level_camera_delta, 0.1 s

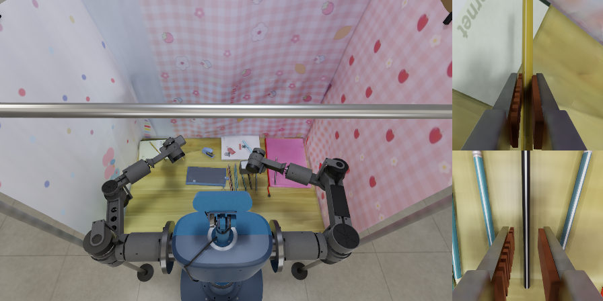R 154 1140 619, -2 98 17, 99 0 10, 15. L -278 1117 775, -10 86 50, 82 -22 53, 6. Camera 1196, 1 83 56, 100 -2 0

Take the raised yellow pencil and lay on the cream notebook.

R500500500500500500501 L444506514495490515494
